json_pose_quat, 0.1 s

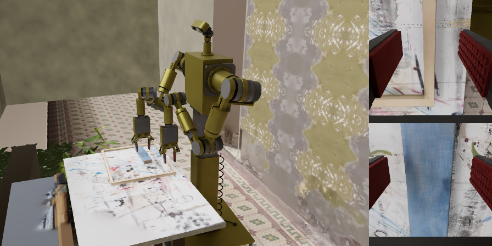R 363 -86 47, 0 0 -100, -100 -9 0, 66. L 250 100 46, -1 0 -100, -100 -4 1, 47. Base. Camera 674 1676 859, -29 -89 -34, -95 31 0
{"right": {"position": [0.363, -0.086, 0.047], "rotation": [0.001, -0.739, 0.674, 0.003], "gripper": 0.066}, "left": {"position": [0.250, 0.100, 0.046], "rotation": [0.003, 0.721, -0.693, -0.004], "gripper": 0.047}, "base": [0.000, 0.000, 0.000]}

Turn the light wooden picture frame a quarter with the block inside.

{"right": {"position": [0.365, -0.088, 0.036], "rotation": [0.000, -0.739, 0.673, 0.002], "gripper": 0.070}, "left": {"position": [0.250, 0.099, 0.040], "gripper": 0.050}}
